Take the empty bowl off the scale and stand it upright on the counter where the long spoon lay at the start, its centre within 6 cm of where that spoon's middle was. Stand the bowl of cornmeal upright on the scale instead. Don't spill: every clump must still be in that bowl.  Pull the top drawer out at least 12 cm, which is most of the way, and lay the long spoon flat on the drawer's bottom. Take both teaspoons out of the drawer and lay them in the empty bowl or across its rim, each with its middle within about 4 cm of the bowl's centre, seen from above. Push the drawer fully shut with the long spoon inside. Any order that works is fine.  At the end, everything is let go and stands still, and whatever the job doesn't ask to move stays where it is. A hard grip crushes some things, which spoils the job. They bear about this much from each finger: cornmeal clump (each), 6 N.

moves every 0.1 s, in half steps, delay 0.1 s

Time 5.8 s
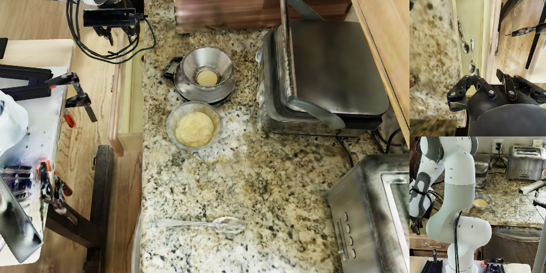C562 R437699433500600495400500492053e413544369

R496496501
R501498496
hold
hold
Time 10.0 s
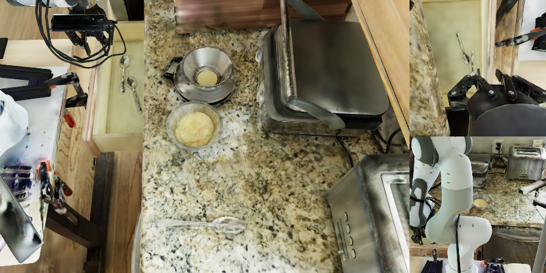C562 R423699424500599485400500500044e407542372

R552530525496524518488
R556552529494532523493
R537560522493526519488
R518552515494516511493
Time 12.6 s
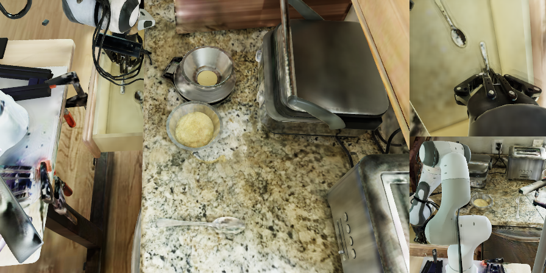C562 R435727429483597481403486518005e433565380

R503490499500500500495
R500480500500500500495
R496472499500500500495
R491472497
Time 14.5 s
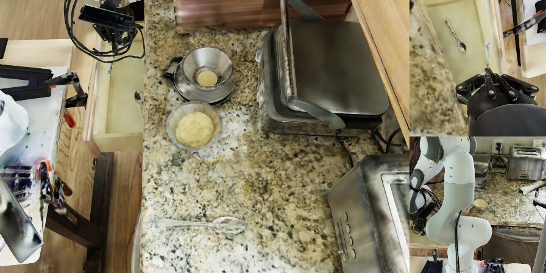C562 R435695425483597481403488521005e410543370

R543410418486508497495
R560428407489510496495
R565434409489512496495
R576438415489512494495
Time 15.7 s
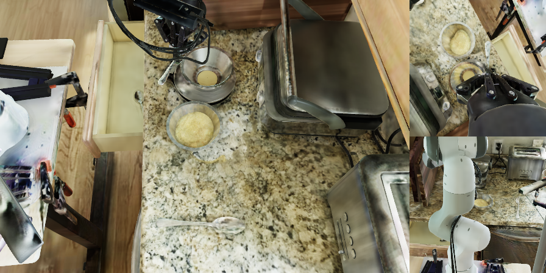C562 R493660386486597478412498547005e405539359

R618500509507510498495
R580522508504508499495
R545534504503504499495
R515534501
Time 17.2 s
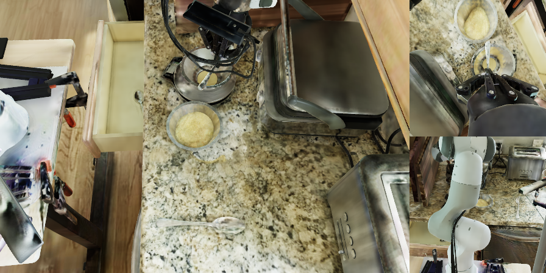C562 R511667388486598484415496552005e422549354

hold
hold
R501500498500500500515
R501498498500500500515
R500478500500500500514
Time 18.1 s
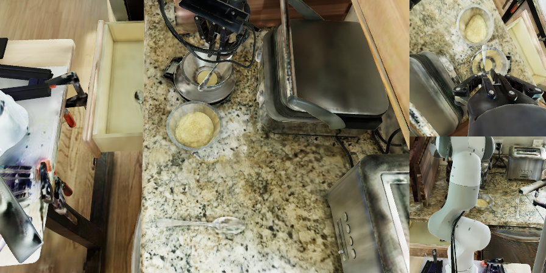C562 R500658388486597482410495544020e410542357

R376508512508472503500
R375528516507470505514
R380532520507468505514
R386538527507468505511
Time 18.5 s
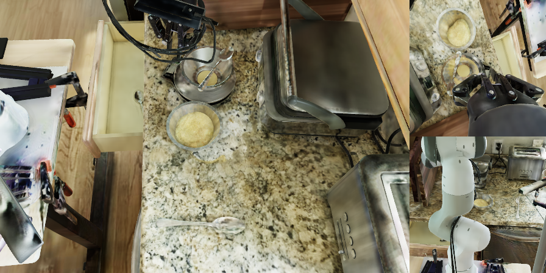C562 R475663392486597483403490521033e393534363

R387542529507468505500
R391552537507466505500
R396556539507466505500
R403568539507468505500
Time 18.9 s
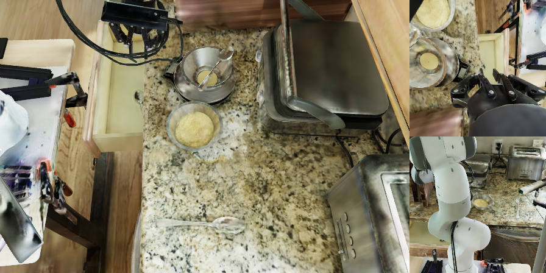C562 R454673398487598483401486499034e384532367

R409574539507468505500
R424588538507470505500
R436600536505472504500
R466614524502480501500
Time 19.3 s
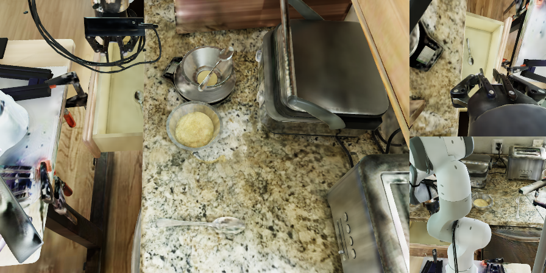C562 R436693406487598483405483474034e396537368

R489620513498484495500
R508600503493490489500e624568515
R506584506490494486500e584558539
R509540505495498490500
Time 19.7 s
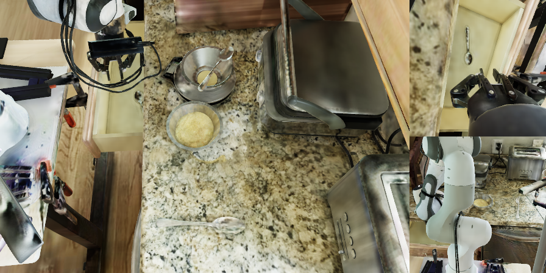C562 R435711407494597478406487468034e415545368

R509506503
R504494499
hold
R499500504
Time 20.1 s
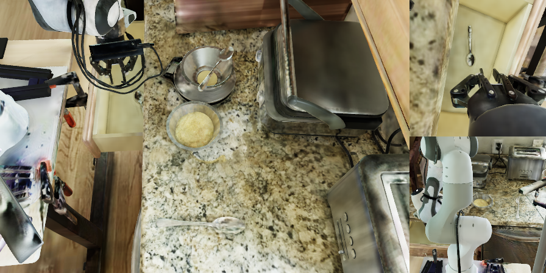C562 R436711407496597478406489468034e418547370

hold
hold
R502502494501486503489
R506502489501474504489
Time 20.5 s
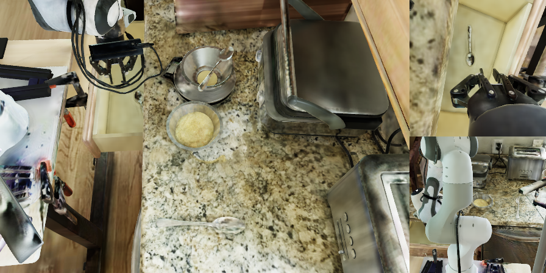C562 R436711406496597478408488462026e418547370

R510504478501458504480
R511506474502444505489
R507510475502452505479
R505512481503464503489
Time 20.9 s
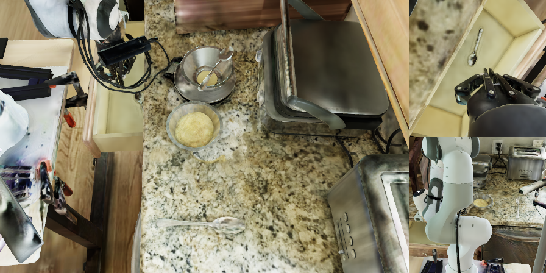C562 R438712402500598478426485435009e418547369

R503508492502482501490
hold
hold
hold
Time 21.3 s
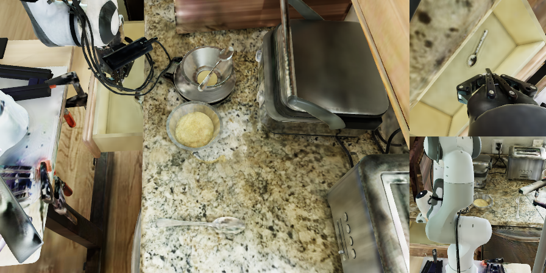C562 R438713401501598479431486429000e420548368

R506508502501514492500
R511514500500528483500
R515522499500538477500
R516526502501544473500
R519526501502544471500
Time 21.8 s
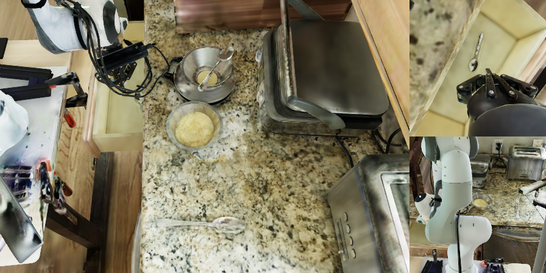C562 R441716401510597477413498451000e421550372

R515526499501544473500
R523532500501528479500
R533540503499512485500
R532538501500504494500
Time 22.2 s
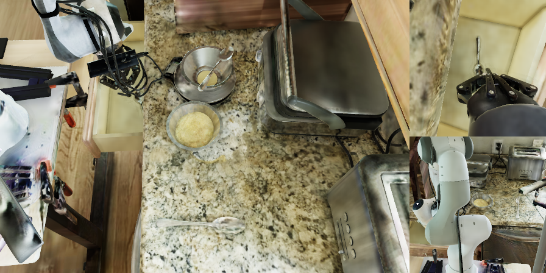C562 R446724401521594474405513472000e425555377

R523528502
R515518501
R511520500
R506516500
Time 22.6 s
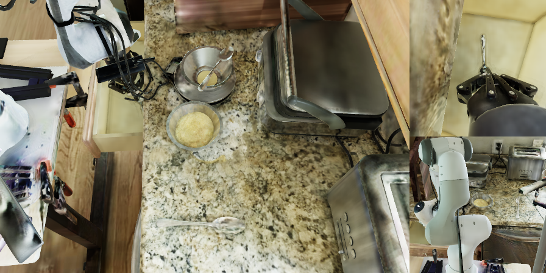C562 R449727401521594474405513472000e428559378

R500500500
hold
R498490499
R498490499
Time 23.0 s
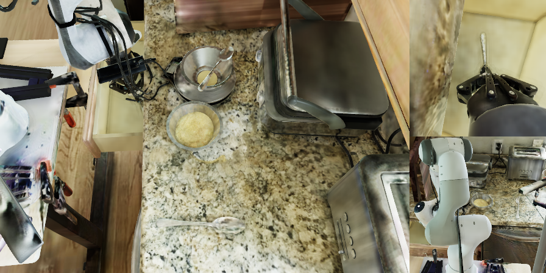C562 R449727401521594475405513472000e429559378

R498492499e494492498
hold
hold
hold
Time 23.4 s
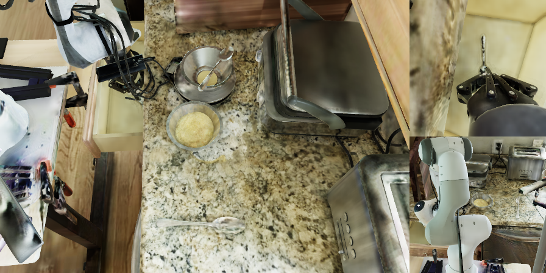C562 R449725401521594474405514472000e428559378

R502506505499500497500
R507508511498500493500
R508510514500498494500
R505508510
R504506499
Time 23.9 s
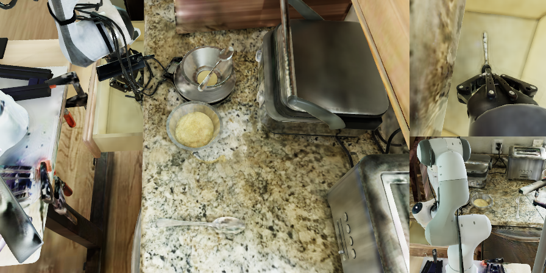C562 R450727403524594474406516471000e428560380

R504506499
R503506499
R500506500
R496506499501506503500
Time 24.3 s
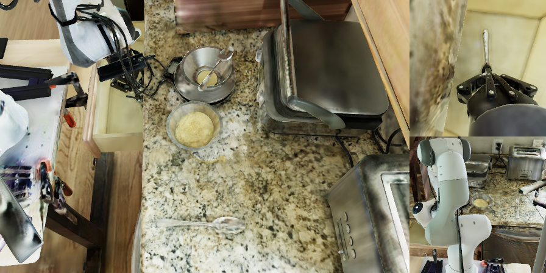C562 R450727403524594474406516471000e429560380

R492506497502512505500
R484506498506518513500
R475508497508524518500
R468508495509530522500
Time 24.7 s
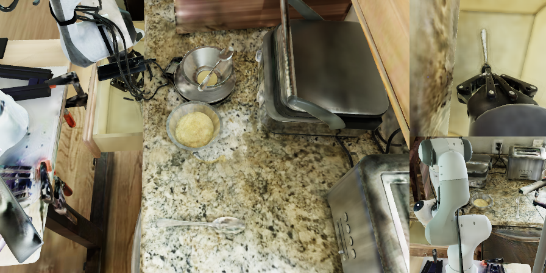C562 R449727403515596476402511484000e430560377

R462508493506534524500
R467504497504532523500
R470504500503528520500
R478502501503520514500
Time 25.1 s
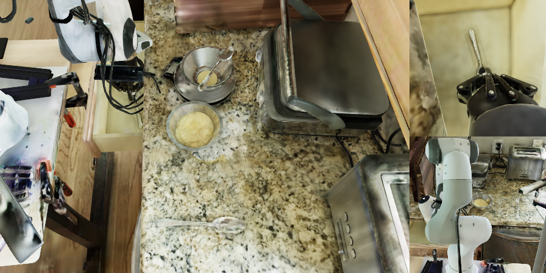C562 R442728402493598479401495510000e432561371

R485500499500512511500
R490500498500506506500
hold
R492484499
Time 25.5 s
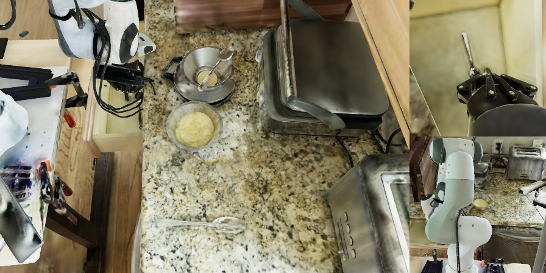C562 R441728402489597480401492514000e432560368

R482468496
R477442475502502501500
R478432456
R484442450503502503528
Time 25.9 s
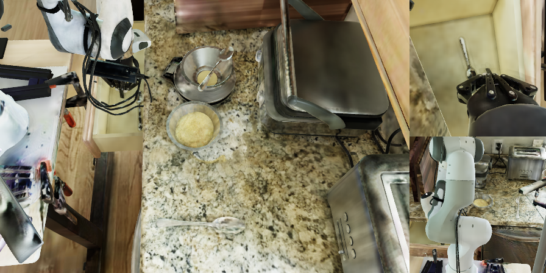C562 R437718398489597481401492515000e427554365

R488458457503502503528
R494482481501502503524
R498494495500500500515
R498500506500500500505
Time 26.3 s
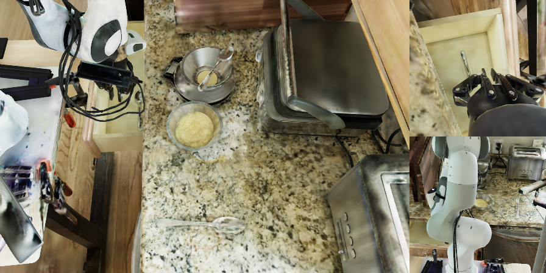C562 R436713392487598482402490516027e420547360

hold
hold
hold
hold
R502504501501478503472
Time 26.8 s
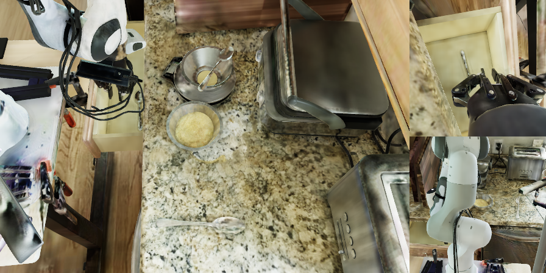C562 R436713393487598482401490513025e420548360

R504506501501456504472
R512510502497442501476
R516512504497434497486
R521516508496432492500
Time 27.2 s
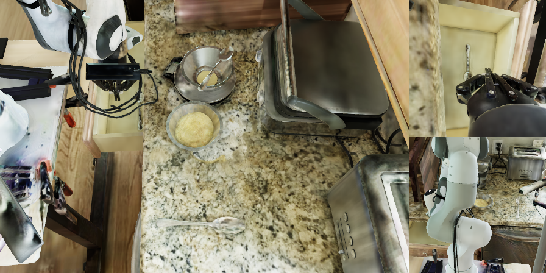C562 R438715393494597477404489475000e422549362

R523520506496432492500
R530522505493434489500
R532524505492438486500
R536522507492452480500
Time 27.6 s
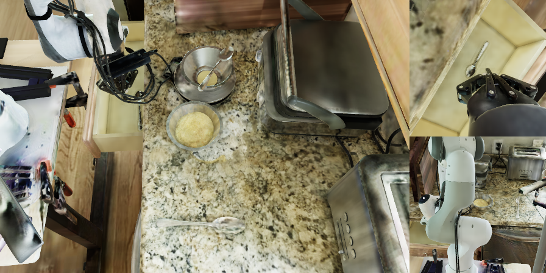C562 R443719395513596475427492432000e425552367

R538522507496464477500
R537518505498474471500
R535516502501484468500
R533510503501492468500
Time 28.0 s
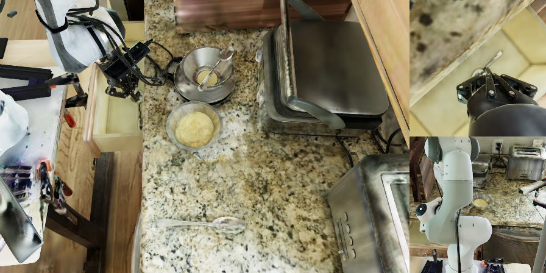C562 R451722396536590477442503419000e427556372

R530508505502496471500
R526508503501498479500
R521510501504500484500
R515516499506506496500
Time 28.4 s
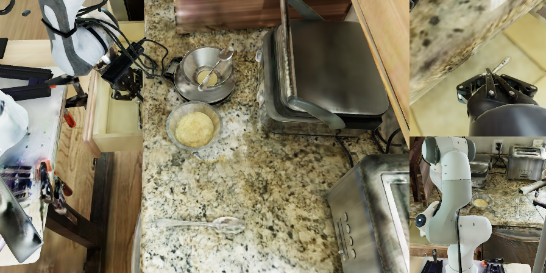C562 R456724396551583479443514419000e430560374

R506520500508510503500
R503516499507512509500
R499510497505514508500
R491504497508518507500
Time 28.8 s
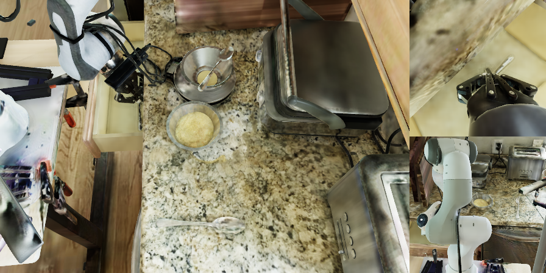C562 R457727396545586478436515424000e432561373

R486502497511524506500
R482500496512530509500
R483500494511534510500
R481500495513536511500
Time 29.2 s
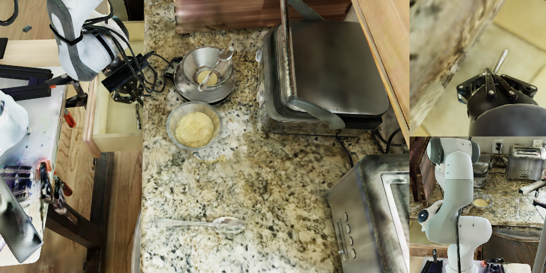C562 R453728395535591477420516442000e433561370

R481500495515538512500
R479500494516542514500
R479500494513544516500
R481500495510544512500
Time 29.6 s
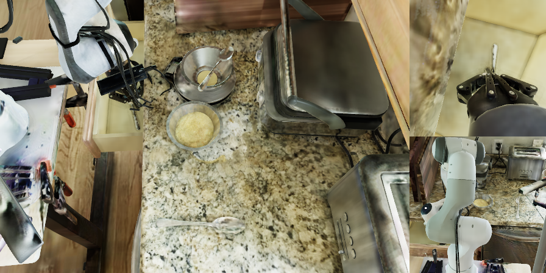C562 R449728394519596479405512472000e433561365

R480500497509546510500
R482502498509542510500
R484502496507538511500
R494498498504522508500
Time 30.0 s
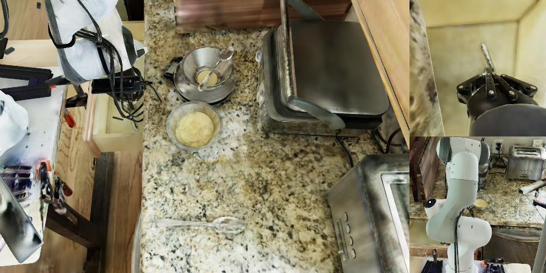C562 R445728393505598481400506505000e434561361

R499496502501508504500
R499488502501504496500
R500478500501502492500
R488472498499502496500
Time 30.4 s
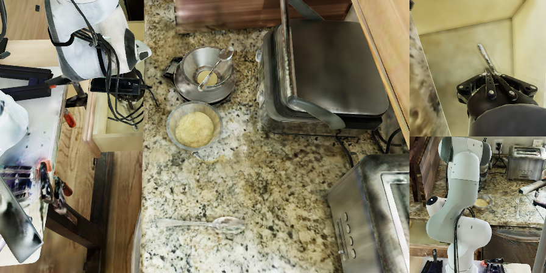C562 R446726393505598481401507509000e433560360

R477472498499504502500
R473470499498506510500
R474466497498506516500
R472468494499504521525
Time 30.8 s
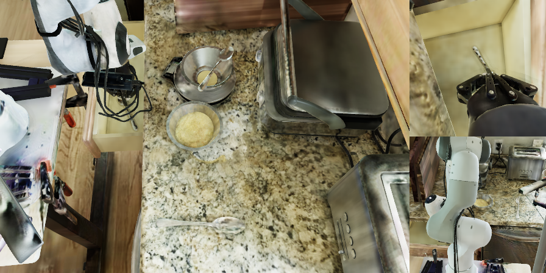C562 R440720393497598481401499513001e428554359

R468474495499500519525
R480486497498500510522
R494494498499500504512
hold
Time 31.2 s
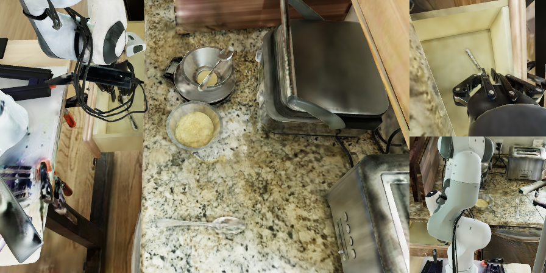C562 R437717393490598480401493514025e426552357

hold
hold
hold
R505510493504488499511
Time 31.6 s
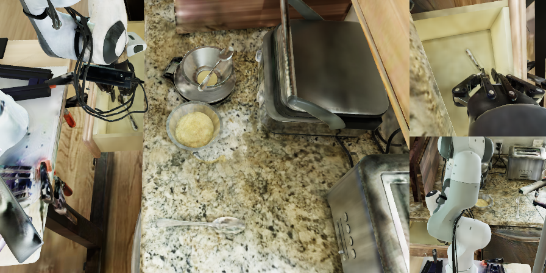C562 R437717393490597480401492514025e426553356

R510522489510476502511
R519542490507484498509
R525556494
R521548506
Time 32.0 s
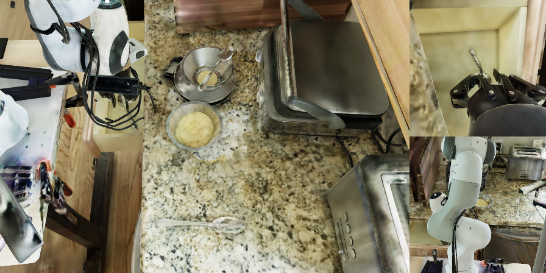C562 R440726391492598483400492502036e431558355

R511534504
R505510498
R503504497
R503504497501500498463
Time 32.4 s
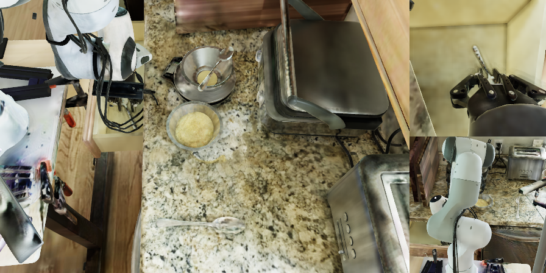C562 R441728392492598483400493502035e435562356

R503504497501500498463
R499504496500500500467
R492502497499500502477
R488486498499500502487
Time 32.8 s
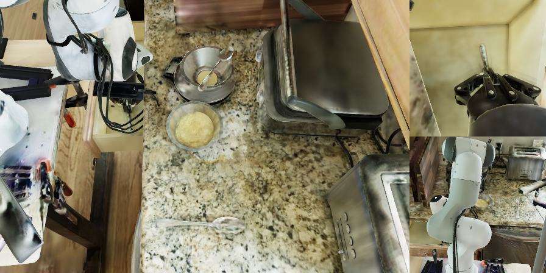C562 R442728391493598483400493502005e433560356

R485470499500500500495
R482456498499500502495
R480456497499500502495
R488478498
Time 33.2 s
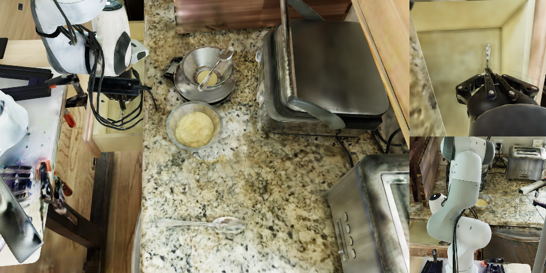C562 R439721391492598483400492503005e430557356

R494494498
hold
hold
hold
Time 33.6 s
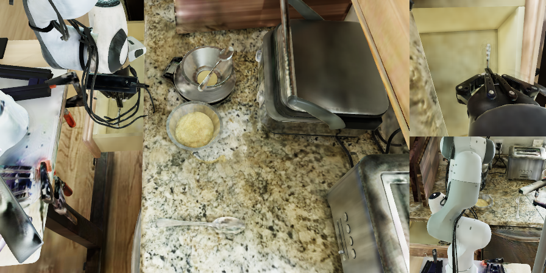C562 R438720391491598483400492502005e427553355

hold
R496480499
R492462499501500503495
R490434498500500506495
R491422497498502510495
R503400497496504511495
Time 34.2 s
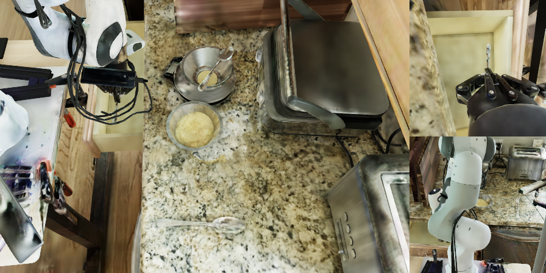C562 R437710391488598483401488503005e416546356

R513384500493506512495
R545386499488512510495
R568392501484516509495e427472542
R590406505485518507495
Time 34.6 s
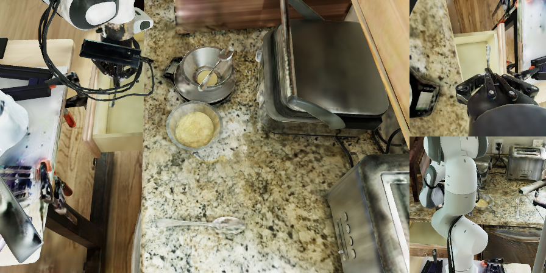C562 R446687391481595476402484513005e400536359

R591422501485520505495
R596430499489522502495
R599428502492522497495
R601434503498520493495e527510491
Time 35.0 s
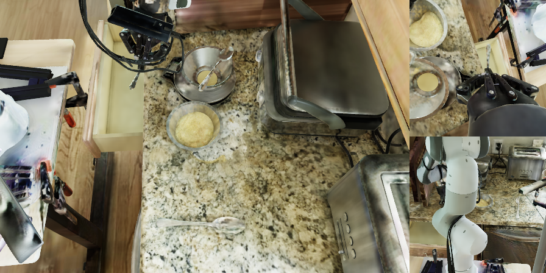C562 R470669391477593473406486532005e402537357

R601440503502520490495
R607448505507522488495
R611452506511522487495
R604484502513518488495
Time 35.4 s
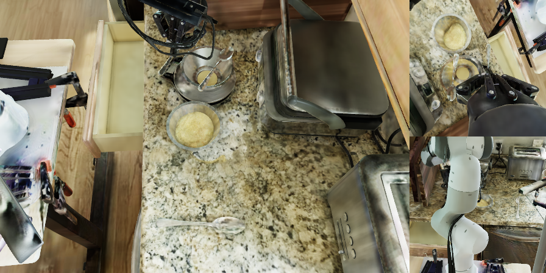C562 R490659391482596481411492544005e408540354

R590510503512514490495
R552538504506508494495
R522542504503504497495
R502536505
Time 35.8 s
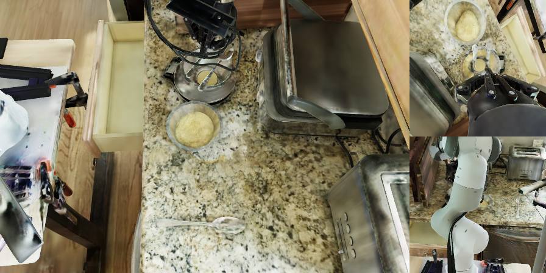C562 R502665391484598488414492550005e417545349

R503528503
R503516499
R502504501
hold
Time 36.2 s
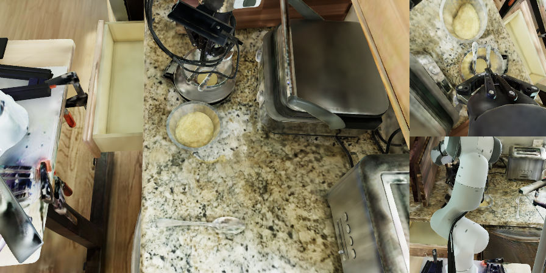C562 R502668391485598489414493550005e419547348

hold
hold
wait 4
R499500502500500500515
R500500500500500500515
